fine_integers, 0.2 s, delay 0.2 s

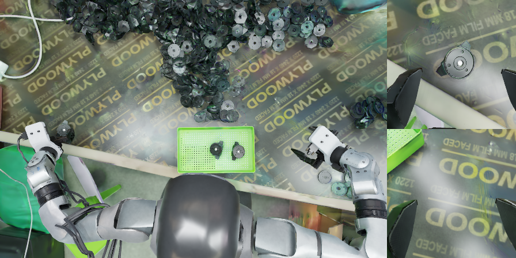R 220 -263 103, 35 52 -78, 82 -57 -1, 75. L 155 489 56, 57 26 -78, 40 -92 -2, 81. Camera 144 13 851, 10 6 -99, 12 -99 -5
22044,-26339,10334,-23902,-12472,-8324,7482,15463,48914,5559,-27753,-5680,-9670,8107

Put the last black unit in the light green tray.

22046,-26336,10336,-23895,-12488,-8332,7586,16280,49428,2084,-27987,-2075,-9663,8180
